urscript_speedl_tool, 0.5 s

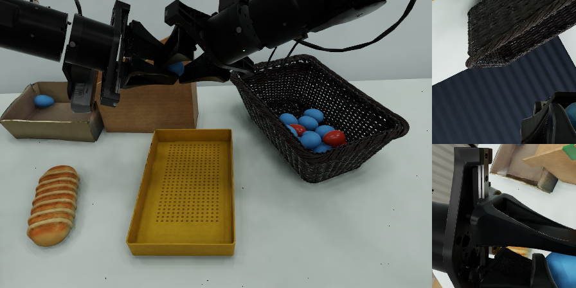R -60 203 386, -79 55 28, 62 70 37, 37. L -70 208 391, 86 45 23, 0 -46 89, 25. Camera 416, -2 66 75, 100 2 0

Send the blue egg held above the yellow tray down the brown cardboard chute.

speedl(in_tool([0.001, 0.002, -0.040, -0.03, 0.01, 0.05]), a=5) # right
rq_move(107) # right
speedl(in_tool([0.004, 0.016, -0.016, 0.06, 0.08, 0.13]), a=5) # left
rq_move(255) # left
